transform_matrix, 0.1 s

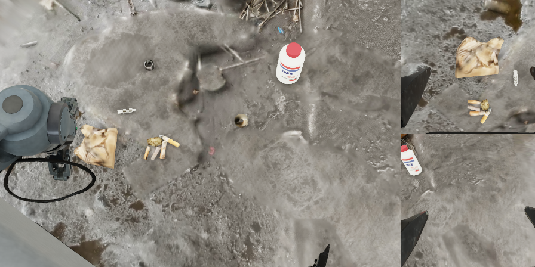R 299 -357 243, 80 11 -59, 14 -99 0, 101. L 209 170 103, 13 8 -99, 85 50 15, 101. Camera 129 -176 1115, 22 15 -96, 56 -83 0
right matrix: 0.580 0.139 0.803 0.299 0.079 -0.990 0.115 -0.357 0.811 -0.003 -0.585 0.243; gripper: 0.101
left matrix: -0.504 0.854 0.127 0.209 0.864 0.498 0.078 0.170 0.003 0.149 -0.989 0.103; gripper: 0.101

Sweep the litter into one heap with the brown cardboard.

right matrix: 0.580 0.139 0.803 0.299 0.080 -0.990 0.113 -0.357 0.811 -0.001 -0.585 0.243
left matrix: -0.505 0.850 0.153 0.203 0.863 0.500 0.069 0.170 -0.018 0.167 -0.986 0.114
